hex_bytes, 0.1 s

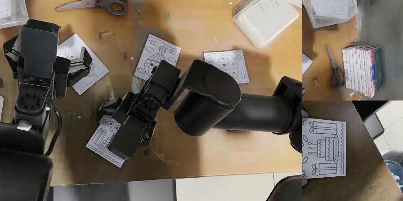R 118 706 55, -20 92 -32, -85 0 52, 93. L -34 574 214, 8 57 82, 99 0 -10, 107. Camera 706, 26 95 18, 96 -27 0

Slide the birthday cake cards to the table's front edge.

7B17657DE83180377F2C1800800800800800800000
